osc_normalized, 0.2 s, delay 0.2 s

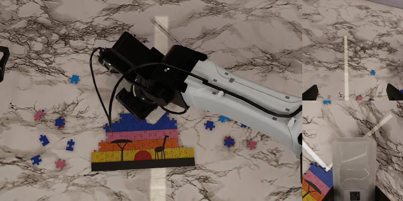R 275 14 70, 20 25 -95, 77 -64 0, 51. L 309 296 179, 67 -23 -70, -4 -96 27, 94. Camera -2 -4 859, 32 -1 -95, 2 -100 2

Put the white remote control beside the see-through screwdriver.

[0.170, 0.000, 0.002, 0.003, 0.006, 0.051, 0.03, 0.000, 0.000, 0.000, 0.000, 0.000, 0.000, -1.00]
